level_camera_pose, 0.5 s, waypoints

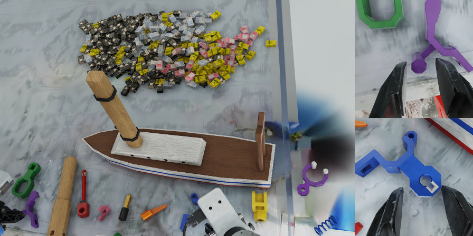R -73 715 242, -36 71 61, 86 1 51, 38. L -527 703 281, 13 95 28, 91 0 -41, 27. Camera 717, -17 81 56, 98 21 0
R482679310464571561586501551038 L368676320513595528591500459027

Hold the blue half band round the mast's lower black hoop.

R482678311463570561586501551033 L368676320512595528591501458028
